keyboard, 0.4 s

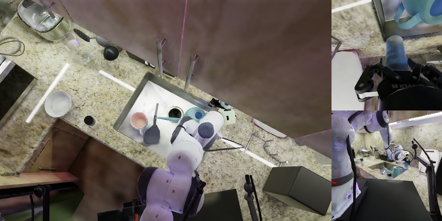R 309 1293 333, 43 75 50, -76 0 65, 84. Camera 1372, 0 97 23, 100 0 0

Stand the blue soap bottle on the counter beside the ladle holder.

> r1 x58
